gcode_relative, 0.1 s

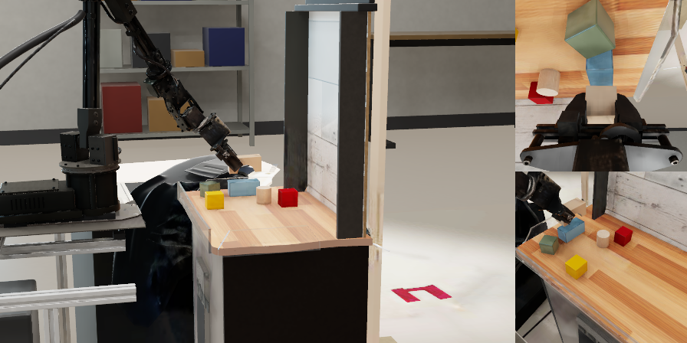R 277 137 67, 66 -6 -75, 10 100 1, 29. Camera -47 -1340 357, 24 95 -20, 97 -24 -1

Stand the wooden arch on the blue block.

G91 G1 X0.7 Y-1.3 Z-2.6 A0.0 B0.0 C0.0 S0.0
